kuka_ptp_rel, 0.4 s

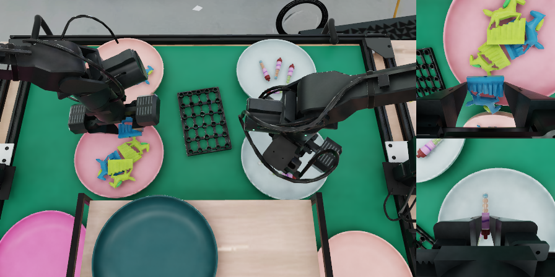R joints -7 97 62 -58 11 -59, 70 -192 57, 19 -5 -98, -62 -78 -8, 10. L joints 21 94 59 -44 5 -71, 96 157 58, -2 -21 -98, -1 98 -21, 54. Camera -220 -14 749, 39 -1 -92, -1 -100 0

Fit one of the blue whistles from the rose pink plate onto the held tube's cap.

R: PTP_REL {A1 -4.80, A2 -1.06, A3 0.92, A4 3.29, A5 -4.47, A6 -1.41}
R: GRIP(0.0)
L: PTP_REL {A1 1.12, A2 -1.13, A3 -0.64, A4 4.84, A5 -1.50, A6 7.25}
L: GRIP(13.3)
